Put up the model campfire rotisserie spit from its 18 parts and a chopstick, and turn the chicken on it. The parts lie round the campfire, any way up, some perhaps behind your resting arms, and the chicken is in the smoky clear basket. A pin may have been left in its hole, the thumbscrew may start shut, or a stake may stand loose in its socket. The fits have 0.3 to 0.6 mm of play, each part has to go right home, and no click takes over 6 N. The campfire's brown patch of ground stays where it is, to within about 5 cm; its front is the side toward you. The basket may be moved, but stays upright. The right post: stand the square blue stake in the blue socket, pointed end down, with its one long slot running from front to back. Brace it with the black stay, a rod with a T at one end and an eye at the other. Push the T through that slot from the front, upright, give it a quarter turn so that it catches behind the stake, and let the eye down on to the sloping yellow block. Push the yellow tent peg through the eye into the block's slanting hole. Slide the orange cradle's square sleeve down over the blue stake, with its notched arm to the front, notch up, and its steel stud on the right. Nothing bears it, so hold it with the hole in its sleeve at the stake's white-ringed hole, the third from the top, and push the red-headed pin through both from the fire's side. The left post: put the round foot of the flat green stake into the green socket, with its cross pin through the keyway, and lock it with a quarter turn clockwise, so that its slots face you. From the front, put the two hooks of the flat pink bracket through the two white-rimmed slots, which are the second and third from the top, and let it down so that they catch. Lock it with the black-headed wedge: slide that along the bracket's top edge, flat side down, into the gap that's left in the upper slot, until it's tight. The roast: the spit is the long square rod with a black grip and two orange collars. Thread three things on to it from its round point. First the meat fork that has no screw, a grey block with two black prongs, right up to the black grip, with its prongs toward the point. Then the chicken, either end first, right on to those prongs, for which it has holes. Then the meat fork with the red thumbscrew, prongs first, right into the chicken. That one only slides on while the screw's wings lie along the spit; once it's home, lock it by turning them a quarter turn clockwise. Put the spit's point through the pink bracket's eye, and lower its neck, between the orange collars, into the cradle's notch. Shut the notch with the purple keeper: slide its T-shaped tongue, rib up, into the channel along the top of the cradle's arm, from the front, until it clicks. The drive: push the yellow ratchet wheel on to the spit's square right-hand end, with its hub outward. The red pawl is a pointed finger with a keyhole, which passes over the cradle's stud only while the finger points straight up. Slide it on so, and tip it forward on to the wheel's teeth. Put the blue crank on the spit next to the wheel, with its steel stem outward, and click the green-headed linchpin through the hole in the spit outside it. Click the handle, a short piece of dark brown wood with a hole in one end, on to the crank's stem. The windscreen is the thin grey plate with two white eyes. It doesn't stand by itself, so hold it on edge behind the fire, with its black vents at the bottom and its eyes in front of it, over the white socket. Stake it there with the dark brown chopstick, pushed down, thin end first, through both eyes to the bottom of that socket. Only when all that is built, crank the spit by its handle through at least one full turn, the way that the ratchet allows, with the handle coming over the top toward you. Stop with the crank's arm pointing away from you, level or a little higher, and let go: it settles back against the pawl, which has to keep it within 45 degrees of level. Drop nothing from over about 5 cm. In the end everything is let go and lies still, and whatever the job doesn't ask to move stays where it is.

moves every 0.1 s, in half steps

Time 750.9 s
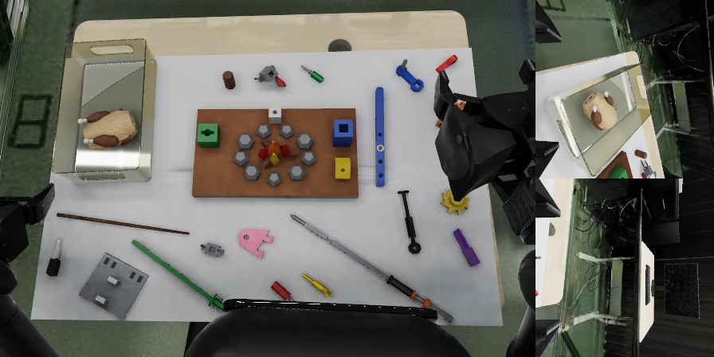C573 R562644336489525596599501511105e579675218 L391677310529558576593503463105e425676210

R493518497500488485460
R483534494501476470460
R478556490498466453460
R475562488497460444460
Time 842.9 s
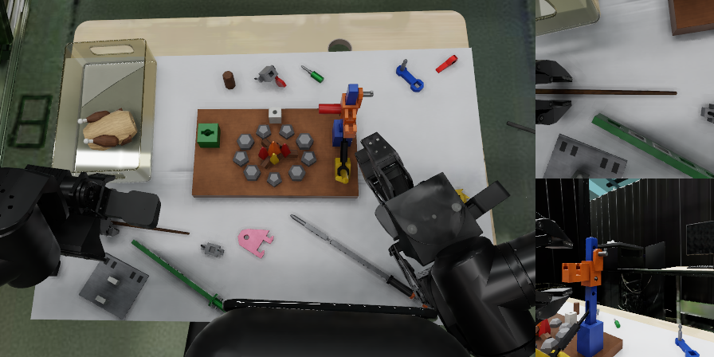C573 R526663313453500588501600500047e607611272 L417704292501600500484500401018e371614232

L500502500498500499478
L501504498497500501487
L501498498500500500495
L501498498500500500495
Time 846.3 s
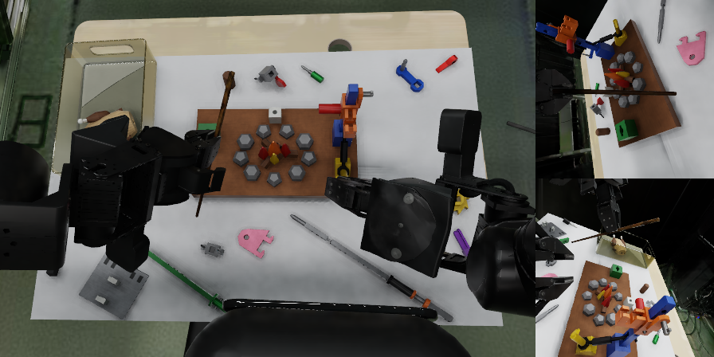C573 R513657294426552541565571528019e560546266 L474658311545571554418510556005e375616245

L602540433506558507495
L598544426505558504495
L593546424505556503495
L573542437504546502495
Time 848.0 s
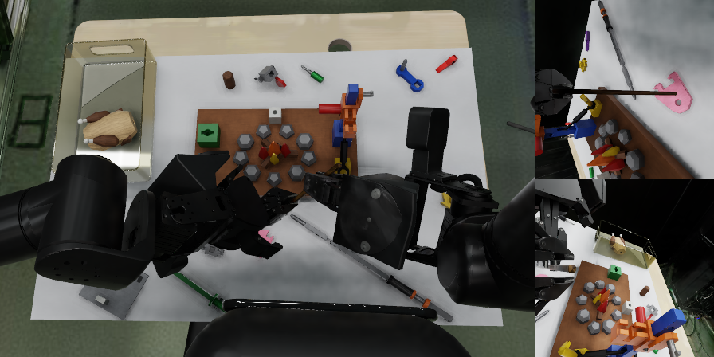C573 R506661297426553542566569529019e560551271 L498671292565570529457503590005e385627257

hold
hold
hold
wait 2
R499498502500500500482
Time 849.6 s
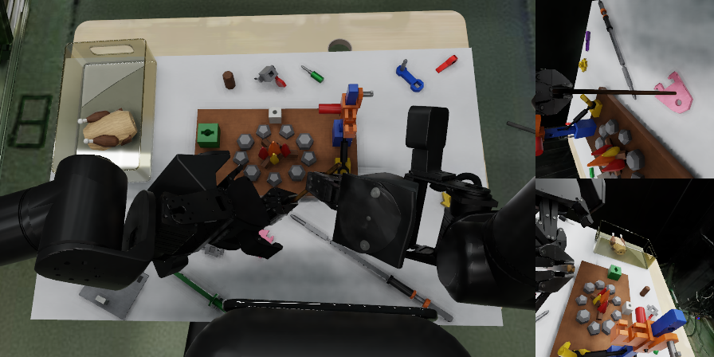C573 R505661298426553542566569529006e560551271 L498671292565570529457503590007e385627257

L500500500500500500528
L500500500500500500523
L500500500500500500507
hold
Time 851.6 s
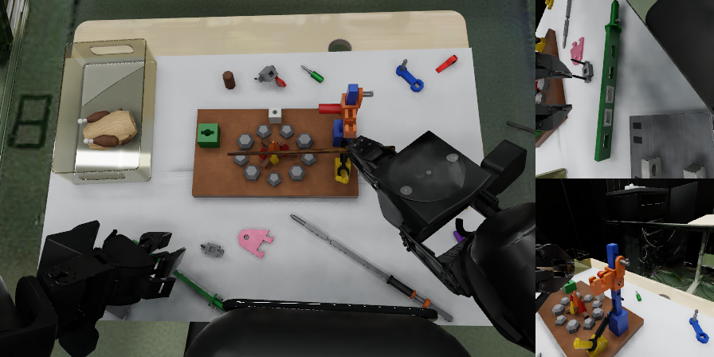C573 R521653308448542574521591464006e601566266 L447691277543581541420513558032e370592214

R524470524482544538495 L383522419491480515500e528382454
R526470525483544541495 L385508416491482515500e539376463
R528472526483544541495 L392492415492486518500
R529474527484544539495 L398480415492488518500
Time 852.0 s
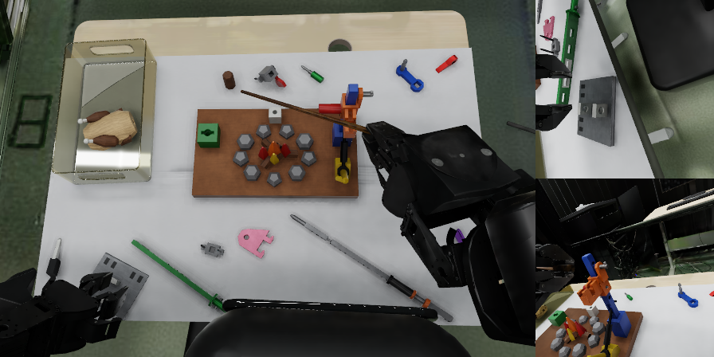C573 R527648312462540584482585451006e610573261 L424691261528587541412506548032e378570205

R534472527484544539495 L422474431494492517500
R537474526486544540495 L439472445496496514500
R543476526486544540495 L474482470497498505500e530458501
R546480524486544540495 L489496490e509482513
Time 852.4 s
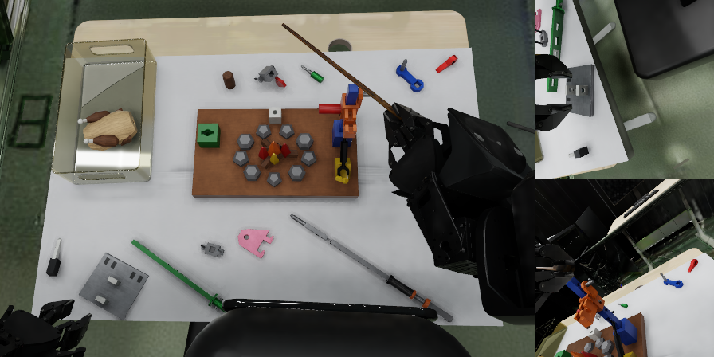C573 R535643317478541588445569454006e616577256 L414687252520590539411500545032e387557200

R551478524487546538495
R552480522487546538495
R530486516494526523495
R511494510498508508495
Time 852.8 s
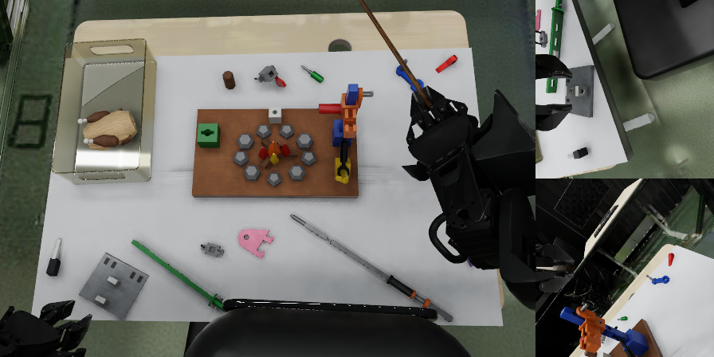C573 R542640320491545589423553465006e620581251 L414687252520590539411500545032e387557201

hold
hold
hold
R523494506494520517495
R547488513489538533495
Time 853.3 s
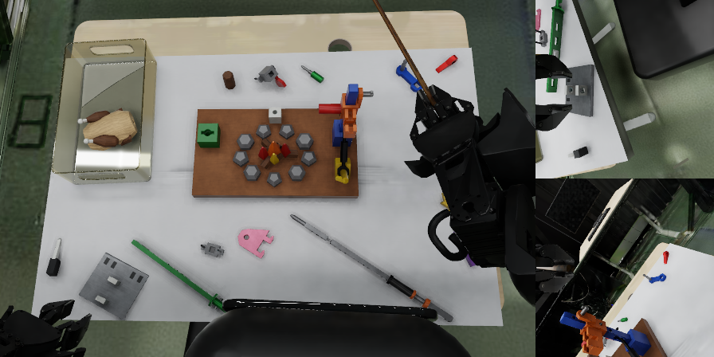C573 R545640320495548588416545471006e622582249 L414687252520590539411500545032e387557201

R559486516488546536495
R562488513487546538495
R563492512487546538495
R565494508488546536495
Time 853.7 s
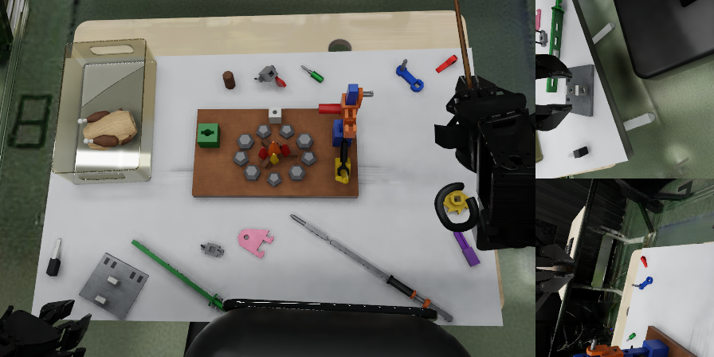C573 R557638322509557581402518498006e627587242 L414687252520590539411500545032e387557201

R565496503488546536495
R565500502488546536495 Le501496512
R567502498488546536495 Le500494513
R567504494485546537495
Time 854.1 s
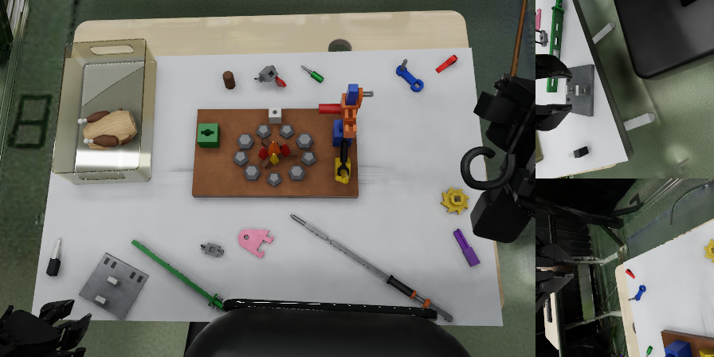C573 R568639322517567572403496526006e630592235 L414687252520590539411500545032e387556203

R566508491485546537495
R565508488485546537495
R561512482485546537495
R559512481485546537495
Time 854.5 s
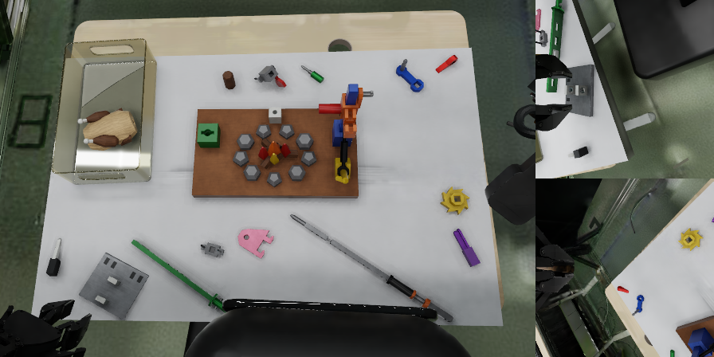C573 R582641318517581555424475561006e632599226 L414687252520590539411500545032e387556203

R556516475482544538495
R554516474482544538495
R551516471482544538495
R547518469482544538495 Le500496513
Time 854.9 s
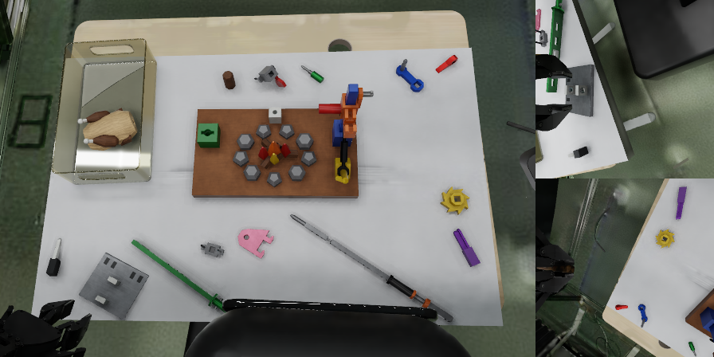C573 R592645312508592539456468584006e633605219 L414687252520590539411500545032e387556203

R542518467482542538495 Le500494513
R538516465482542540495e499512460
R532514464481540542495e499508460
R534518461479540541495
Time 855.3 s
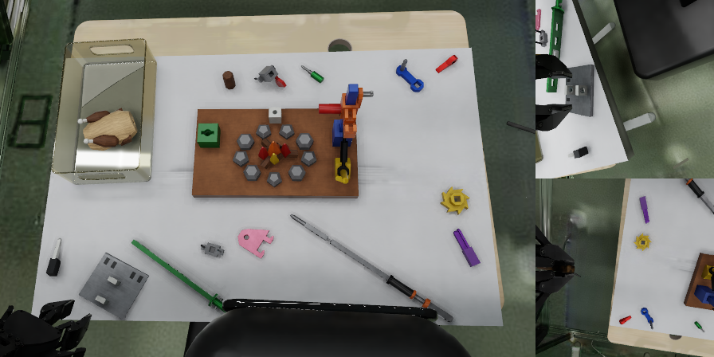C573 R599648305489596526491473596006e633609211 L414687252520590539411500545032e387556205

R527520460478540543495
R524516463481538542495
R518512466482534543495
R514510469482532543495
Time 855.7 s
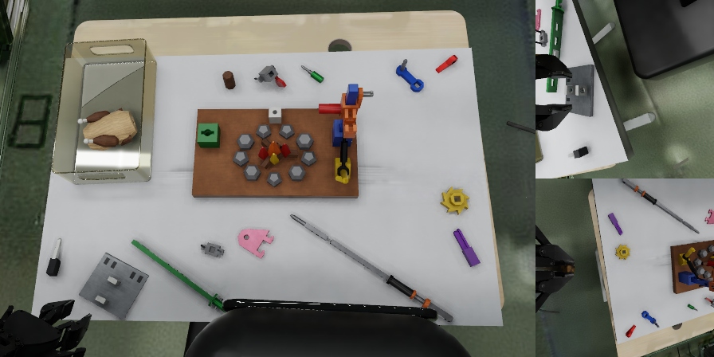C573 R602651298465592519523489597006e632613204 L414687252520590539411500545032e387556205

R511508476484526534495e496506476
R508508482487522527495e496500480 Le500496513
R507506490494512513495 Le500496513
R504504495
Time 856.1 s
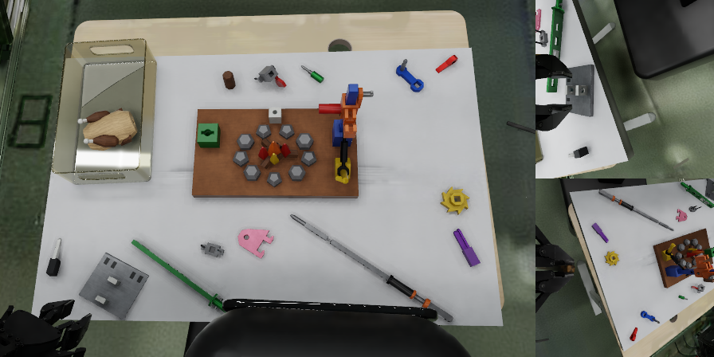C573 R604652295453586518535500594006e631614201 L414687252520590539411500545032e387556207

hold
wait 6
L504510506
L506520511497500501500
L510532516
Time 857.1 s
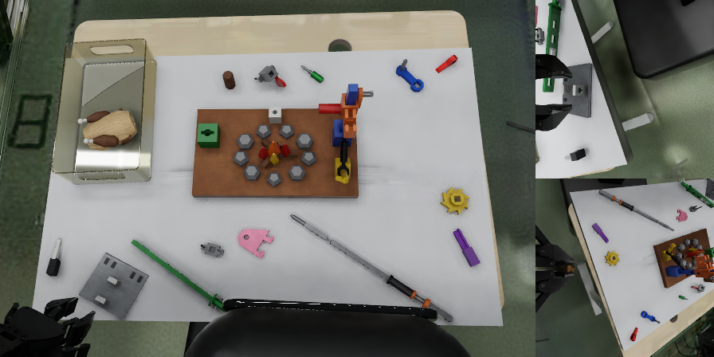C573 R604652295453586518535500594006e631614201 L415690253519590538411500545032e384559208

L511538518
L510538516
L509536515
L507530514
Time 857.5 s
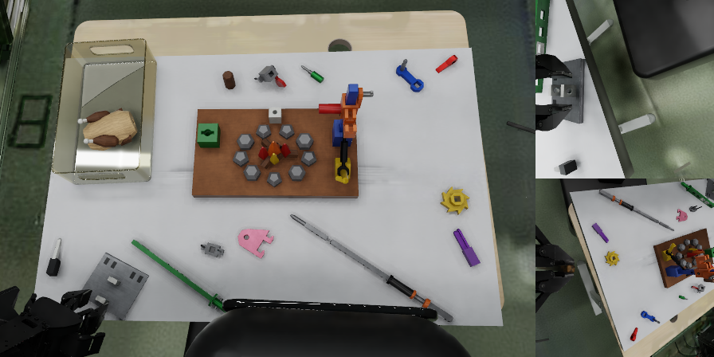C573 R604652295453586518535500594006e631614201 L417698257520590538411500545032e378568211

L506526511
L503518508e490522517
L503514503e492514516
L504508502
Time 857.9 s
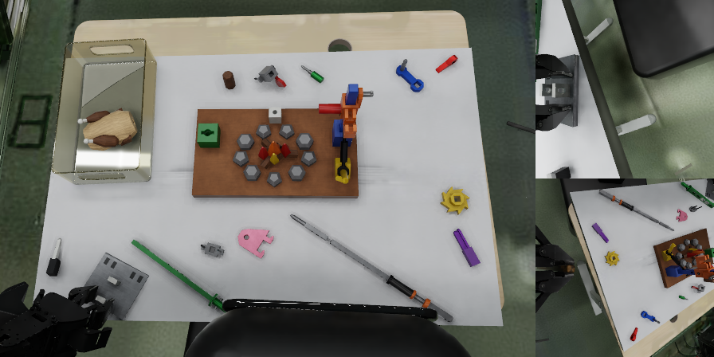C573 R604652295453586518535500594006e631614201 L417701258520590538411500545032e375573214

L502502501
hold
hold
L499502497500502500468
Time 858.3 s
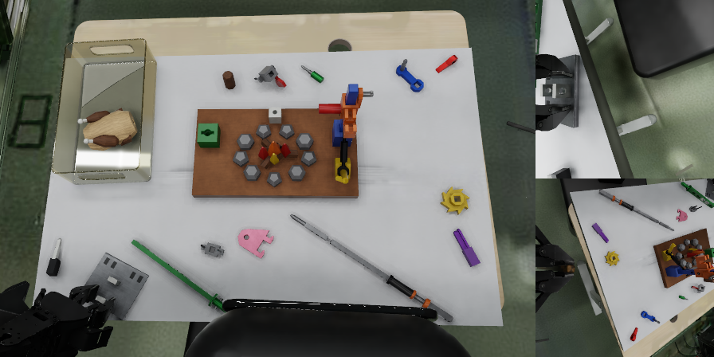C573 R604652295453586518535500594006e631614201 L417701259520590539411500545027e375573214

L499502497500502500468
L500502496498500499478
L503500495498500499484
L502498496498500499484
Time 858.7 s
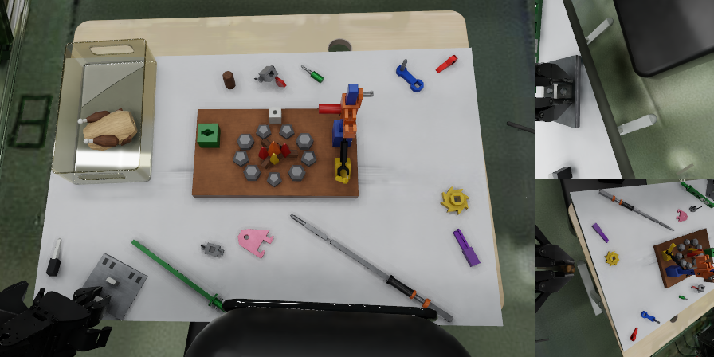C573 R604652295453586518535500594006e631614201 L417701259520590538411500545017e375573214

L502498496500500500484
hold
hold
hold
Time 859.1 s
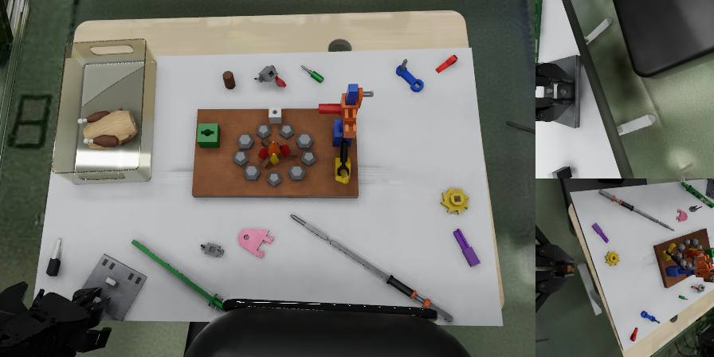C573 R604652295453586518535500594006e631614201 L417701258520590539411500545017e376572214

hold
hold
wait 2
L504478500499500497490
L509458500500498496490
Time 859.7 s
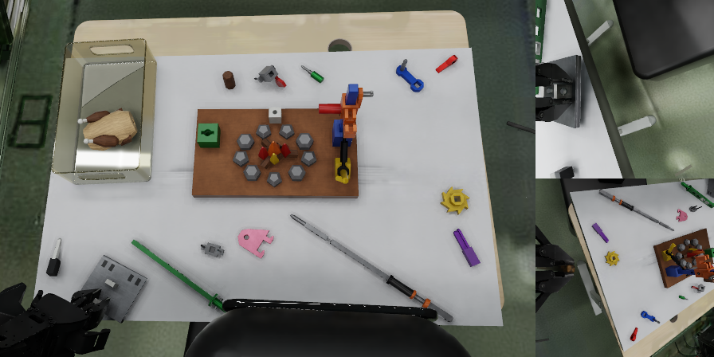C573 R604652295453586518535500594006e631614201 L417699258520590538411501545017e376571214

L533448511500494485490
L556448513497490472490
L585450526499484455490
L607452536498480442490
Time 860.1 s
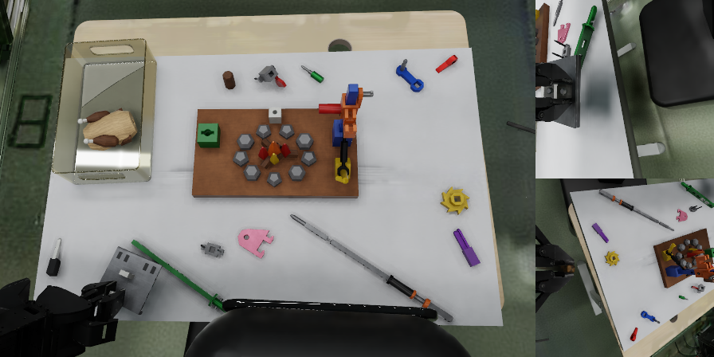C573 R604652295453586518535500594006e631614201 L431688261539583539410525536017e379565211

L617448547500476434490e479534512
L614442557498476433490e475548517
L603436563498476433490
L596426573501474432490
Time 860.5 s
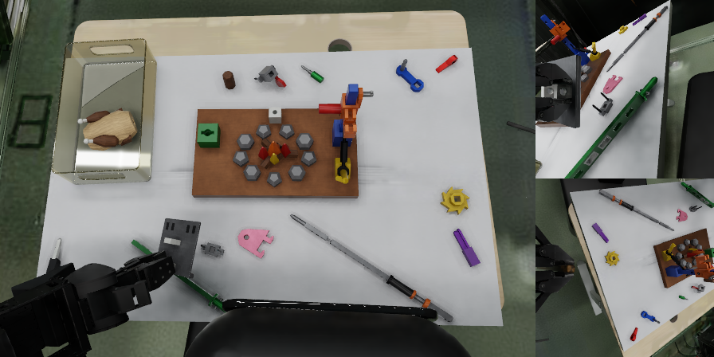C573 R604652295453586518535500594006e631614201 L453675273566558548428567519017e374576213

L582418580501474432490
L570414581501474432490
R508480526500496487495 L552412588502470433490
R515458553499494473495 L541414592501470432490
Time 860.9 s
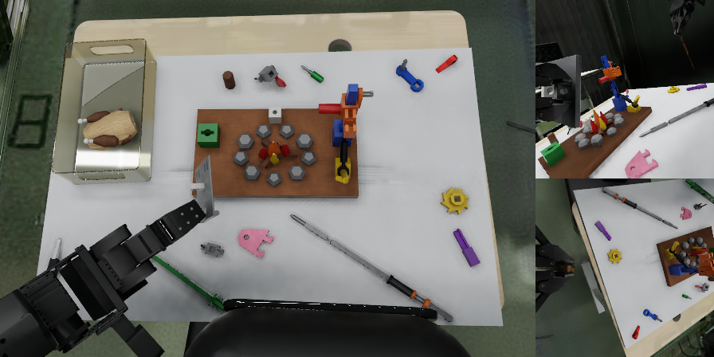C573 R605650298458589517534498594006e632611205 L466658290574522564466594506017e370592217

R501434584503490464495 L526418591500470434490
R485426599504488462495 L514422593499468436490
R456426605506486468495 L502432591496466437490
R436430605507486475495 L494440590494466436490
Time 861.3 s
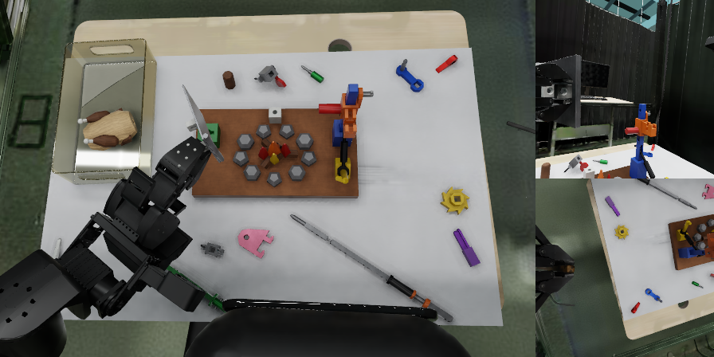C573 R600637317479596517524488596006e632597227 L468644309559492580513599500017e370611224

R412442594508484482495 L486456586492466437490
R398450587510484489495 L483466585489464438490
R386460575507484494495e454466600 L480484581487464439490
R379468565506486501495e449480595 L480494577484464440490
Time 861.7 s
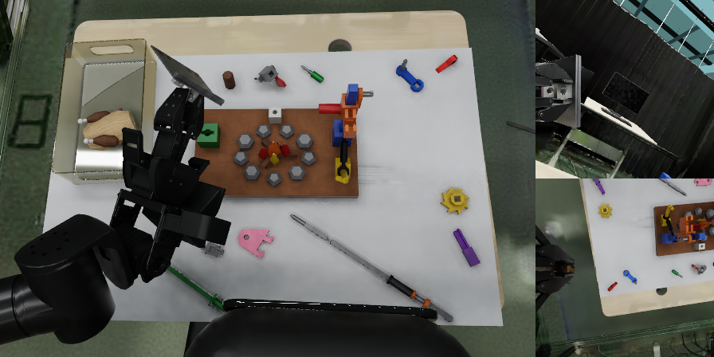C573 R580627334484596522513480597006e624586248 L464640326529482594556583499017e376630235

R366478552505484509495 L486520568477464441490e560610532
R364482545504486511495 L494534561474466442490e576620522
R362482535502488514495 L507552552467468443490
R359486527501488518495 L518560548462470445490
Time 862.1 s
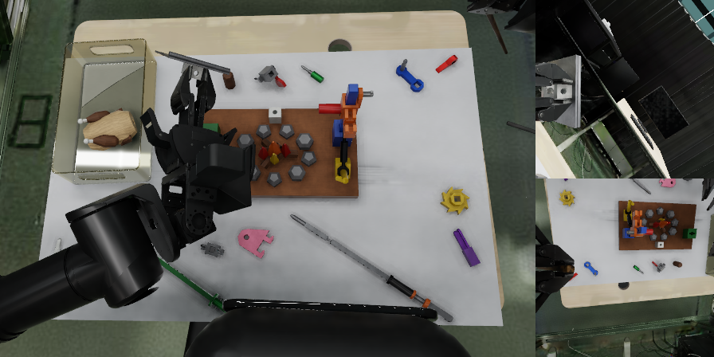C573 R552623342473594522506478597006e613583263 L465650337501499600585553500017e393652240

R357486518496488522495 L541566535457476445490
R356488511495488526495 L555570528456480447490
R356488502492490532495e444536560 L578570516453486450490e645578505
R356490493487492534495e443546557 L590568511451492453490e648562505
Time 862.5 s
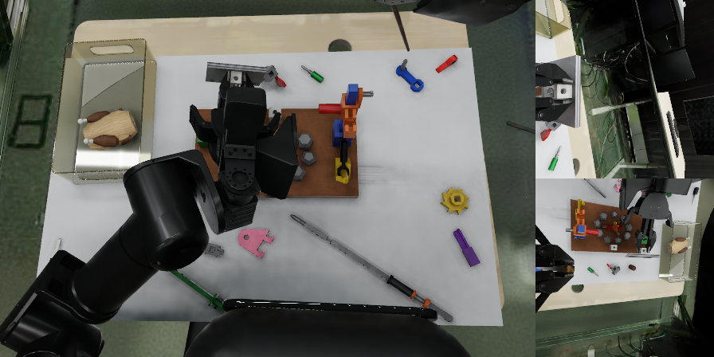C573 R523620344454587516502483599006e602586274 L480665341496533594598518498017e418669243

R358492483482494540495 L579560506462498463490
R362492478479494541495 L561554506471498473490
R392492481480496535495 L536544503483500485490
R414494482482498529495 L519532502493500492490
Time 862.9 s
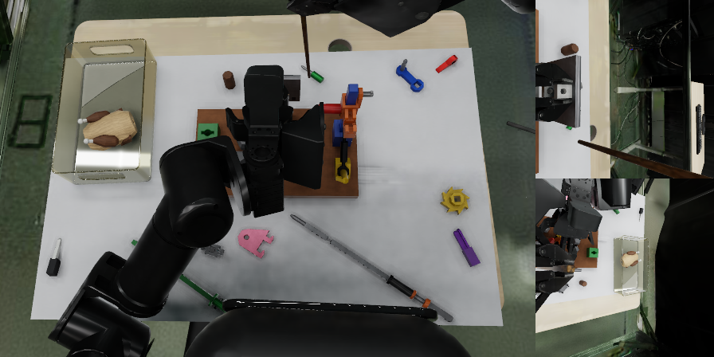C573 R499619340432574504502496600006e592594282 L491674341503550587600501497017e432673244

R456496491490500517495 L504520502
R485500495495498506495 L503508499e491496505
Le490496507
hold
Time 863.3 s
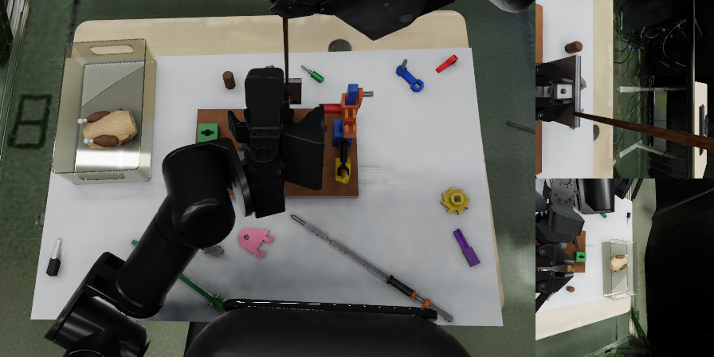C573 R495618339429570501501500600006e590597283 L492676341503550586600500497017e431673243

hold
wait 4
R493504501 L500504500
R485510500 L501510498
R478516499 L499516497497500501490
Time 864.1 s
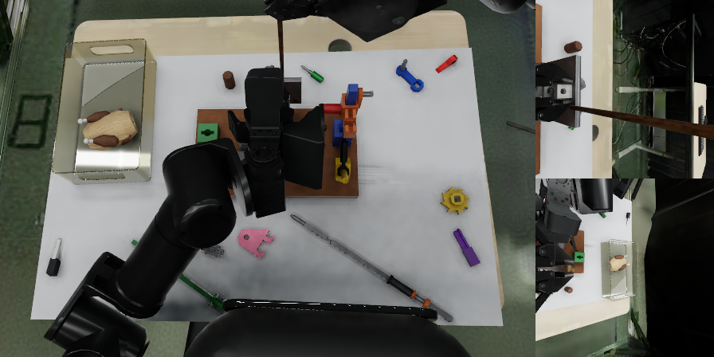C573 R493619339429570501501500600006e589598284 L491677341503550586600500497017e431673243

R478520501 L500520496
R480526500 L499520497e483496503
R484530501 L499520497e480494504
R489534499 L501516494
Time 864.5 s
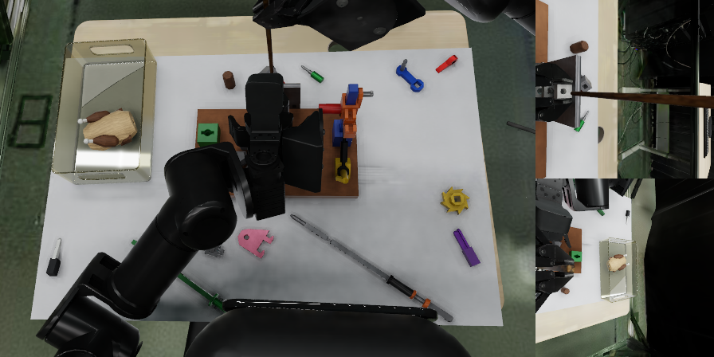C573 R489624339428570501501500600006e587600285 L491680341502551586600500497017e429672243

R494534499 L502512490498500499490
R498530499499500497495 L502508492
R500524500 L500502496
R500514500
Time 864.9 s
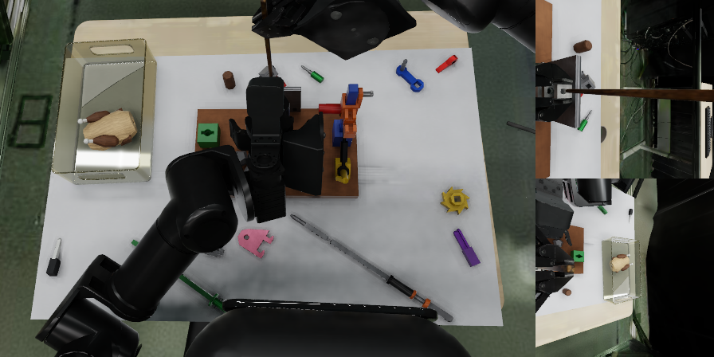C573 R489629339429570500501500600006e587602285 L491681340502552586600500497017e428673243

R501506498 Le491496505
Le491496505
hold
hold
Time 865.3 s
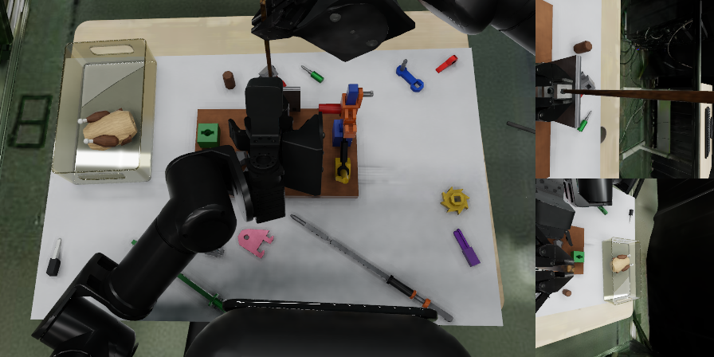C573 R489629339429571500501500600006e587603285 L491681340502552586600499498017e427672243

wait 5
R500506500
R500510500
R500512500
R500512500502502501495
R500512500
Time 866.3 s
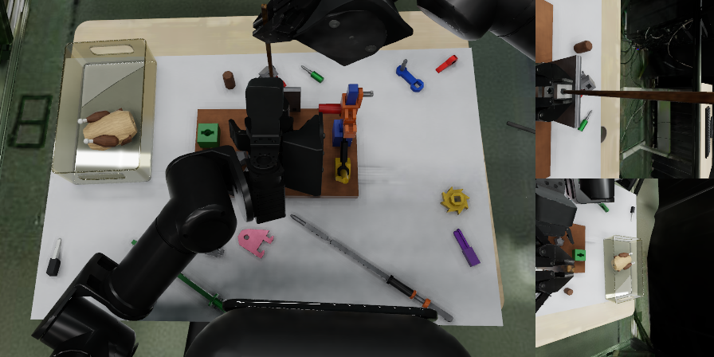C573 R489632339429571502502500600006e588604284 L491681340502552586600499497017e427672243

R499510497
R500508500
R499508502
R499506502
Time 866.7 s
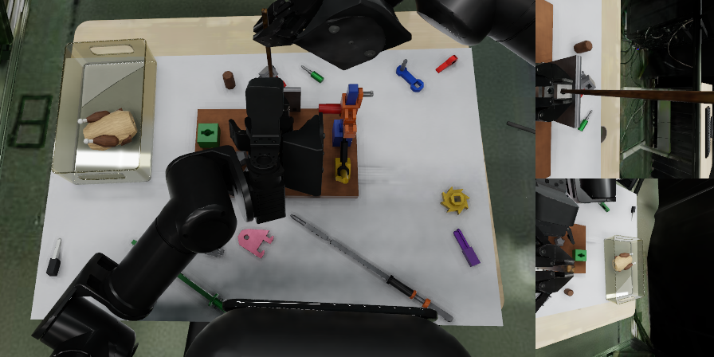C573 R489633339429570502502500600006e588605284 L491681340503552585600499497017e427672243

hold
hold
hold
R499514502
R499526502
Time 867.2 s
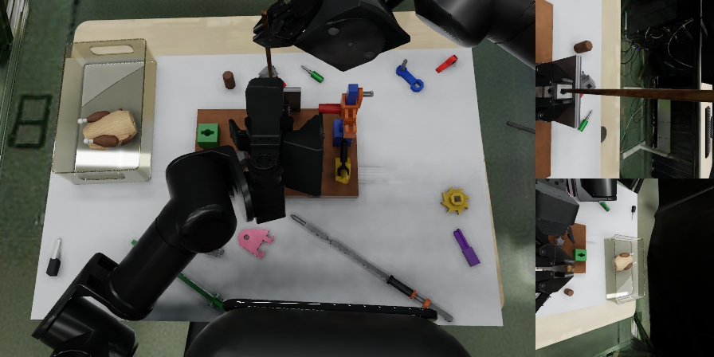C573 R489635339429570502502500600006e588606284 L491681340503552585600499497017e427672243

R500534500
R501532498
R501532498
R501532498
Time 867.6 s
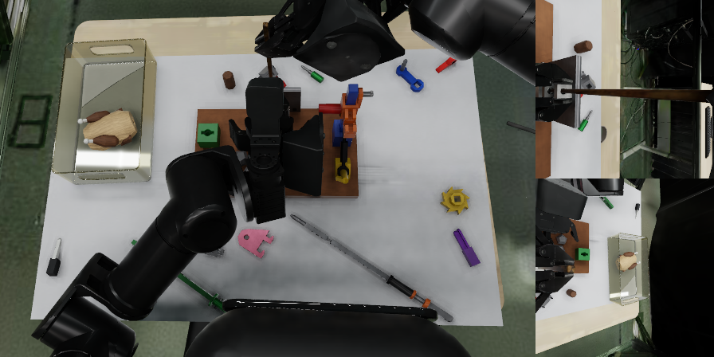C573 R489641339429570502502499600006e589609284 L491681340503552585600499497017e427672243

R500532500
R500532500
R500530500
R502526501
